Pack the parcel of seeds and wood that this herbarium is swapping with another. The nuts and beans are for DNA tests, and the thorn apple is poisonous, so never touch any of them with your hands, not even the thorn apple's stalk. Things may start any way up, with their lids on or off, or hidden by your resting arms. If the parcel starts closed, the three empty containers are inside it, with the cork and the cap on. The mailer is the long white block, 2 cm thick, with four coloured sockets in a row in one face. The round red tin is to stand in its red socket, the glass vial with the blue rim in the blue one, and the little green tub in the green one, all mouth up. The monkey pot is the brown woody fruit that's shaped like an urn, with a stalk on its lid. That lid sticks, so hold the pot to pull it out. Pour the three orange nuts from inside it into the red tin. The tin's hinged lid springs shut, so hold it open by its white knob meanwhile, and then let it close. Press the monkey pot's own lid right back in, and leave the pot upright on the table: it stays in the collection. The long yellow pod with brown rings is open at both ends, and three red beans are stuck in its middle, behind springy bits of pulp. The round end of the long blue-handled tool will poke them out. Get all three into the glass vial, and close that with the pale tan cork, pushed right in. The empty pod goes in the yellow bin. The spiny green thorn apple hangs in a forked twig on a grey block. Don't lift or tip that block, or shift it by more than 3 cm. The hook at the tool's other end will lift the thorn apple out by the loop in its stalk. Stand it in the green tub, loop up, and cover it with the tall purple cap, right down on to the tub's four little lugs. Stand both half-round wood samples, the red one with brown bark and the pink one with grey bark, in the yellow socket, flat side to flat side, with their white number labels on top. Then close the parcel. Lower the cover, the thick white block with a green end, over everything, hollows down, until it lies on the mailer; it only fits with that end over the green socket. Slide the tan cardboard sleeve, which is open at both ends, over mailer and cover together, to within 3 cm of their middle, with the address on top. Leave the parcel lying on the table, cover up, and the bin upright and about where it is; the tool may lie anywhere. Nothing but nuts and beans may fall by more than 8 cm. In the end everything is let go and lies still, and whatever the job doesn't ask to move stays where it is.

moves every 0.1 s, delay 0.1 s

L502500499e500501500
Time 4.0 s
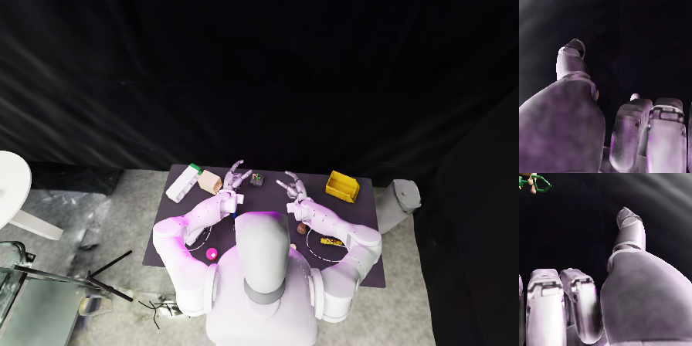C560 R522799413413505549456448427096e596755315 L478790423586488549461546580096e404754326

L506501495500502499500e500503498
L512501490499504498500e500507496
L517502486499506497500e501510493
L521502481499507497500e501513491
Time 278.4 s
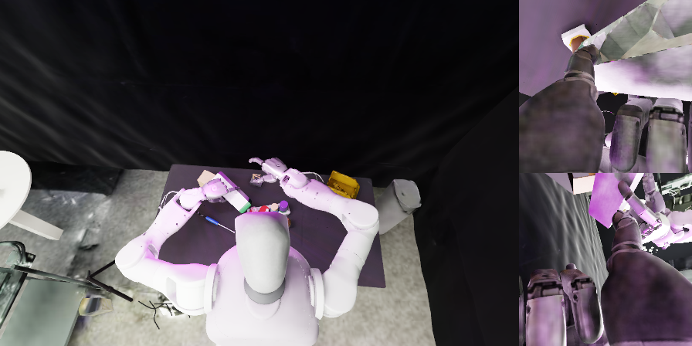C560 R487773408429568517515539409083e587732331 L455794392535587534570451552065e380746301

R495528505466515510500e489518503
R493528498466512510500e489518502
R491528491466509509500e490518501
R488524487468507509500e490517501
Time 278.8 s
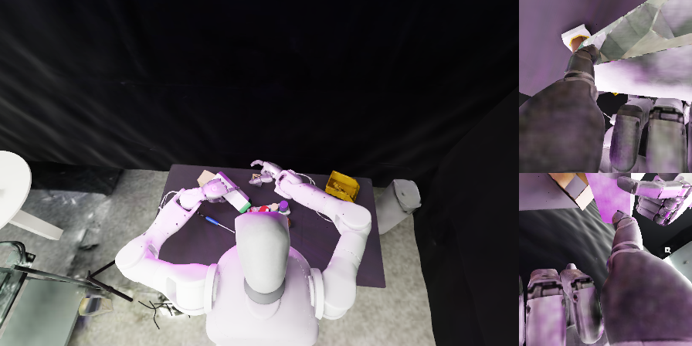C560 R485784410422562498493488401083e583740332 L455794392535587534570451552065e380746301

R486521483469505509500e490516500
R486517481472503509500e491515499
R487513480475502508500e492513499
R488509481478500507500e493511499
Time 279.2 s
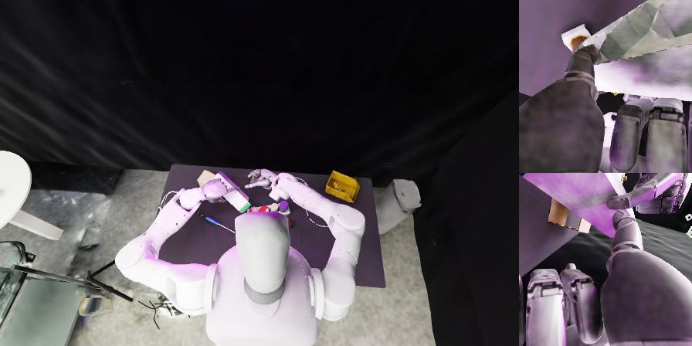C560 R479792403414546479491445417083e579746332 L455794392535587534570451552065e380746301

R489505483482499507500e493510499
R490503486486499506500e495508499
R493502490490500504500e496506499
R496501495494500502500e498503500
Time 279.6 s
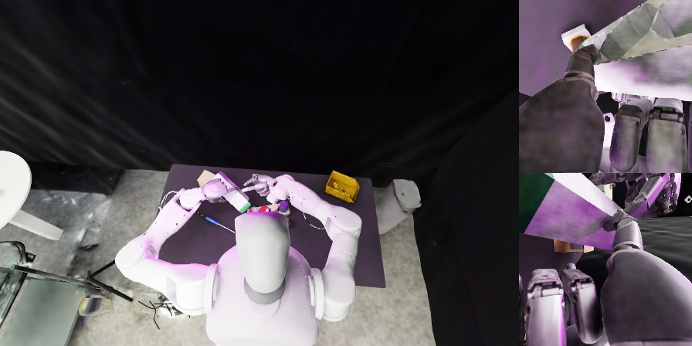C560 R475794396410532469497426433083e576750331 L455794392535587534570451552065e380746301

R499501498e499501500
hold
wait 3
R489504497e494504501
R469511490499501500500e482510502
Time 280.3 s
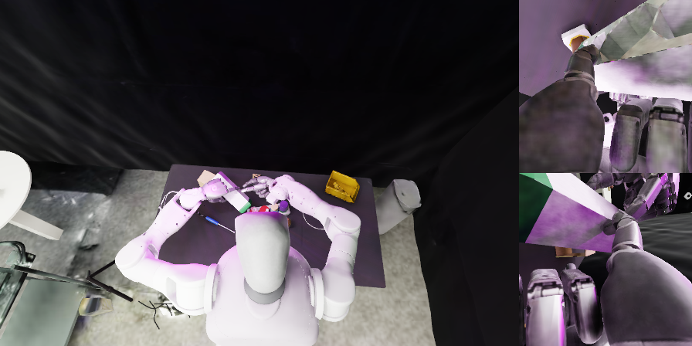C560 R473795395410530468498423436083e574752331 L455794392535587534570451552065e380746301

R465511487e479512502
R482505493e489506501
R497501500
hold
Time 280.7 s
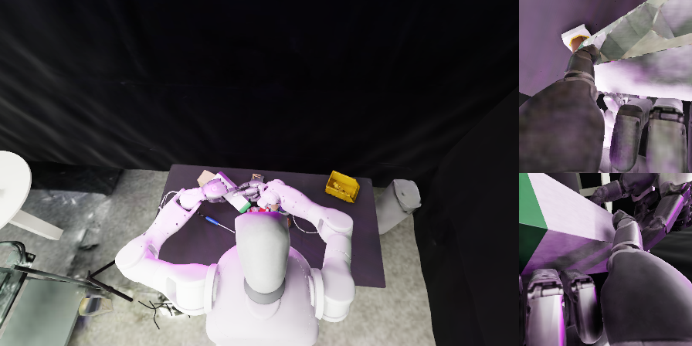C560 R464798392410529468498423437083e570754332 L455794392535587534570451552065e380746301

hold
hold
R500500500500500499463
R500500500500500500463
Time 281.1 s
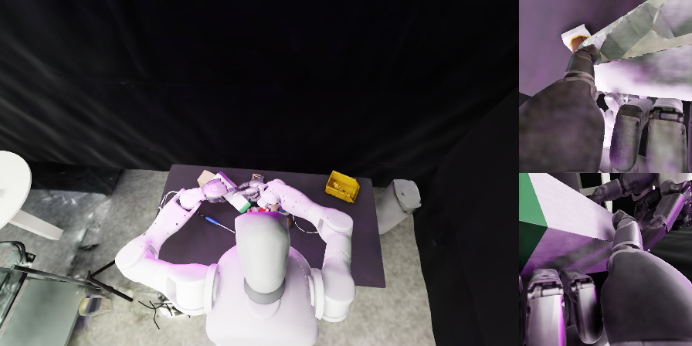C560 R465798392410529468497423436073e570754332 L455794392535587534570451552065e380746301

R500500500500500500486
R500500500500500500489
R500500500500500500489
R500500500500500500489
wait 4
L500500500500500500521
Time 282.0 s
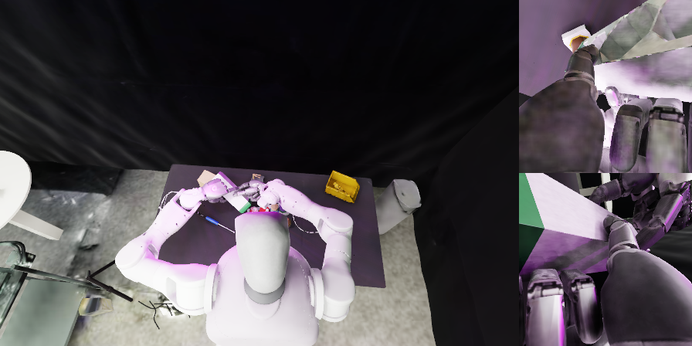C560 R464798392410529468497423436062e570754332 L455794391535587534570451552065e380746301

L500500500500500500521
L500500500500500500512
hold
hold
